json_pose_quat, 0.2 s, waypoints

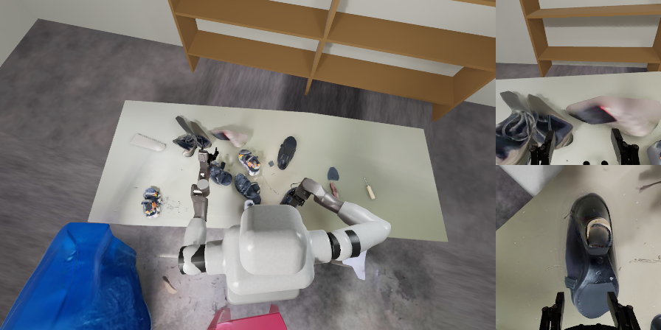R 256 -219 112, 0 1 -100, 72 70 0, 55. L 578 235 196, 95 -14 -28, -16 -99 -4, 70. Camera -2 49 1435, 35 -2 -94, -9 -100 -2
{"right": {"position": [0.256, -0.219, 0.112], "rotation": [0.003, -0.390, -0.921, -0.004], "gripper": 0.055}, "left": {"position": [0.578, 0.235, 0.196], "rotation": [0.032, 0.795, -0.076, 0.601], "gripper": 0.070}}

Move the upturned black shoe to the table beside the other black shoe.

{"right": {"position": [0.250, -0.204, 0.116], "rotation": [0.002, -0.371, -0.929, -0.003], "gripper": 0.056}}
